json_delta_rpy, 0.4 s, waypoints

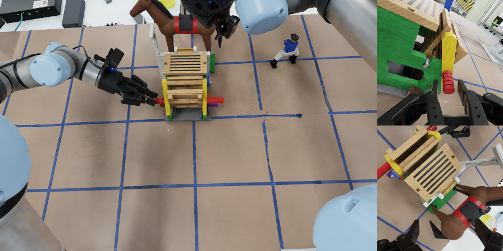R 700 -50 283, 27 21 -94, 63 70 34, 87. L 572 122 118, -25 -86 -45, -90 3 44, 34. Camera 175 -20 791, 40 4 -91, -2 -100 -5

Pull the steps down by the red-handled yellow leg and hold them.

{"right": {"position": {"x": 0.0, "y": 0.0, "z": -0.1}, "grip": 1.00}, "left": {"position": {"x": -4.4, "y": -12.8, "z": -5.4}, "rotation": {"roll": -0.1, "pitch": 0.0, "yaw": 0.0}}}
